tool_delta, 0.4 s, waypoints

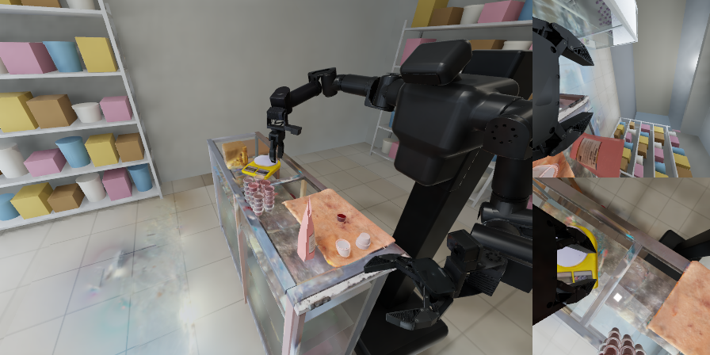R 57 519 1060, 0 100 0, -53 1 -85, 64. L 229 474 284, -96 27 -3, -3 -1 100, 103. Camera 618, 0 51 86, 100 0 0

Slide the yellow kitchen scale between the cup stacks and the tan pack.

R501501499500500500539
